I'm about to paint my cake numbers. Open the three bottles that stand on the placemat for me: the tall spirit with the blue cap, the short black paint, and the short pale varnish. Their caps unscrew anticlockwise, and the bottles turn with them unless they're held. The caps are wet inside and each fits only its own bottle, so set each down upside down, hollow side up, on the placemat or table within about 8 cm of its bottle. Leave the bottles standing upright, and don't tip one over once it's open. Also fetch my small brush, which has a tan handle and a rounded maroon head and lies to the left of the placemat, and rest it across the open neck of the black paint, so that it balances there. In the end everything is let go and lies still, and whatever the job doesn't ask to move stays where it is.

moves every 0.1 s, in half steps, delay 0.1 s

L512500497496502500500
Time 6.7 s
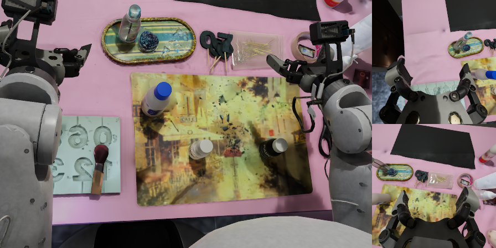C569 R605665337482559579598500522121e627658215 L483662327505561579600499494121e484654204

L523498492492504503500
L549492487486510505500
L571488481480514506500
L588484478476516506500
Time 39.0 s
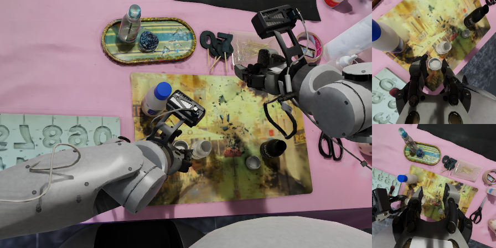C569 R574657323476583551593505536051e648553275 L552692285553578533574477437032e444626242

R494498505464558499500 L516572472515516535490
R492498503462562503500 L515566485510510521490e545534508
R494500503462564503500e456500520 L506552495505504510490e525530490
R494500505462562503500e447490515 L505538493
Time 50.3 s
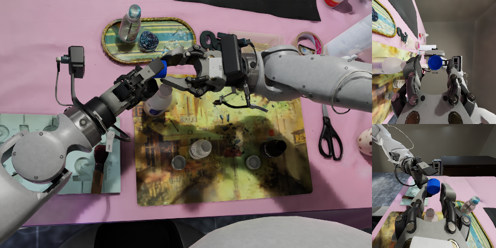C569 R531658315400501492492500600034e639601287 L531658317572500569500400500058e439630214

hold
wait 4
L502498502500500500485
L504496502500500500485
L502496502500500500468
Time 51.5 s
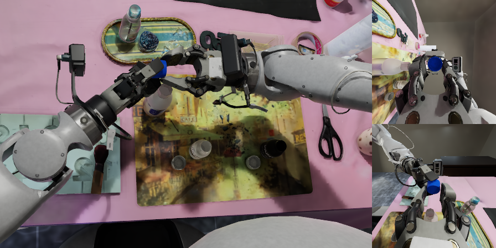C569 R531658315400500492492500600034e639601287 L532658317572500569500400500034e440631215

L500498500500502500487
R500500500500500500518
R502500500500500500518
R512500501500500500514 L496500498
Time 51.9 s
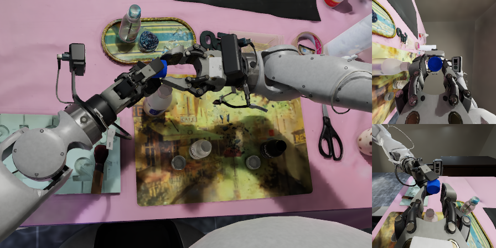C569 R531658316400500492492500600042e639601287 L532658317573500569500400500034e440630215

R524500502 L492500499
R555502507 L488508495501500508490
R579500509500504498500 L485514491503502514490
R604500517500512496500 L491532485505508532490
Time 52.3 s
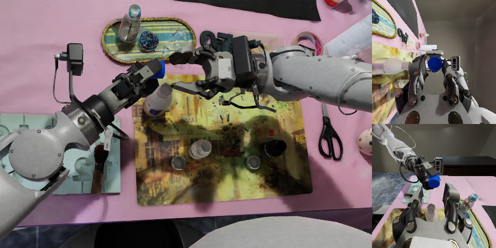C569 R538658315400500492492500600051e643600285 L530658317573502568504400499034e438629215

R618498517500514496500e588488452 L496546476508512547490
R628498518497518494500e595490439 L503550472511516557490
R631496522497522494500 L509556467512518565490
R632494520499522494500 L511556467512518567490
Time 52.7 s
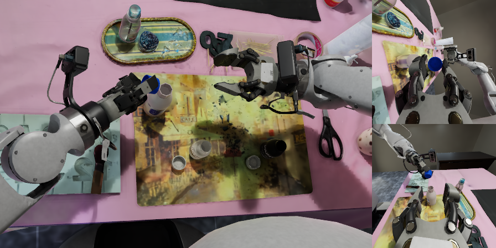C569 R560658318400504501501501600051e658597277 L530669312574525562539408491034e435625216

R632496520499522494500 L511556467512518567490
R632496520499522494500 L513556467512520565490e505506516
R632496520499522494500e559498422 L513554467512520565490e514516521
R632494520499522494500e553502421 L517554466512518565490
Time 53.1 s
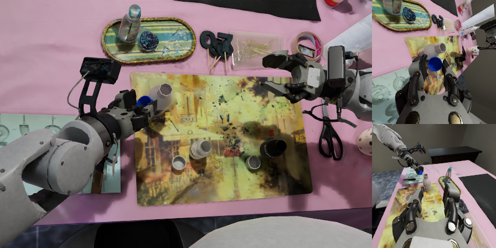C569 R586658321401508514515502599051e671594264 L531682305561555557577441476034e435623220

R637496522499524494500 L519554464512520565490
R634498520499522494500 L521556468511520559490
R634496520501522494500 L520560474511518555490
R632498518501522492500 L517562486506512540490
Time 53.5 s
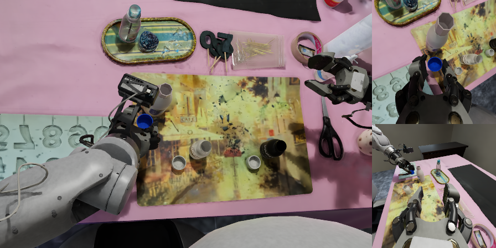C569 R612657324405512528528501596051e679594251 L533694299537574557591484462034e440628228

R628498516499520492500 L516560495502508526490e542534520
R606496514499518494500 L504552502501504514490e530530497
R585498512500514496500 L504544500
R551500505500508498500 L498526504
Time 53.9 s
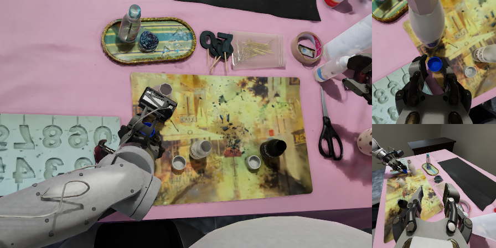C569 R634656327410516539540500592051e682593245 L535704298528578557590500456034e447633233

R528502503 L498514502
R510502499 L500508500500498500518
R506502499 L498504500500498500518e505510486
L498502500500500500514e503508488
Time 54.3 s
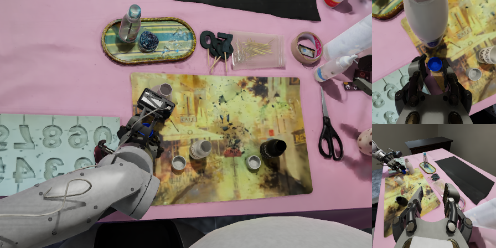C569 R639656328411517542542500591051e682593244 L535707298527577557590500457043e448635232

L498504498
hold
hold
hold
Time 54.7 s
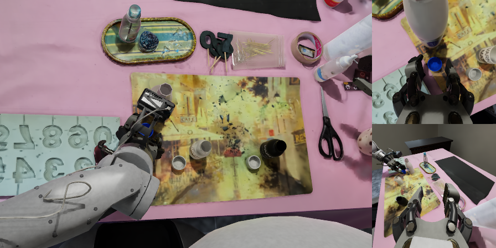C569 R639656328411517542542500591051e682593244 L535707298527578557590500457051e448635231

hold
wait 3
L497492494
L495482490
L486466477500498500500
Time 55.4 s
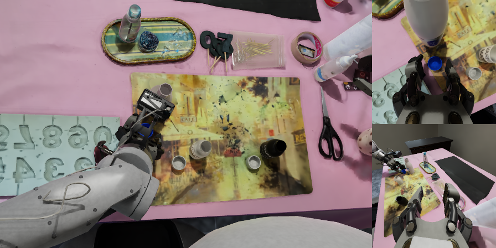C569 R639656328411517542542500591051e682593244 L535706298527578557590500457051e447635230

L479452466498496500500
L461452445490488503500
L444456435484478503500e469482451
L427478422476470506500e474488436
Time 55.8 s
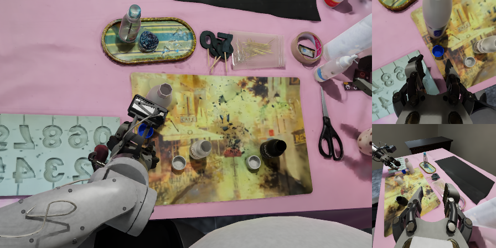C569 R639656328411517542542500591051e682593244 L528698290522581555593500464051e442631226

L416498415472462507500
L429520430476466506500
L445534445480474504500
L469532467488484501500
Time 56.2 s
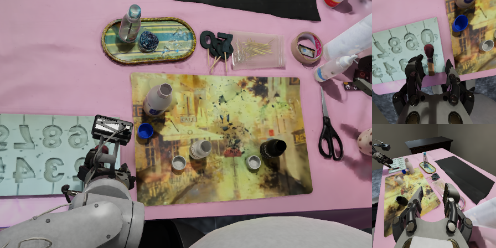C569 R639656328411517542542500591051e682593244 L513698275506590544599500486051e438629215

L485526485496494500500
L498512496e512512473
L500504496e512512479
hold
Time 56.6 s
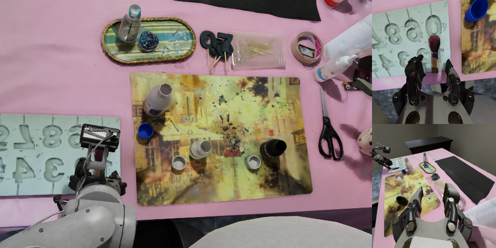C569 R639656328411517542542500591051e682593244 L510703272504591541600500491051e440631208

hold
hold
hold
L502506502500500500492
L500512502500498500492
